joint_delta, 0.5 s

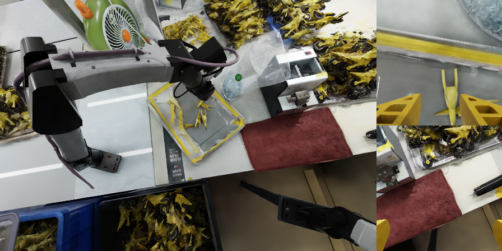R joints -12 77 98 -83 -5 -11, 280 -443 303, 47 -1 -88, 0 -100 1, 94. L joints -48 125 100 -46 -5 -18, 349 44 56, 29 -17 -94, -48 -88 1, 34. Camera 78 2 540, 24 13 -96, 23 -97 -7

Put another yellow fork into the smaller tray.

R500500500500500500501 L474461440534488471501
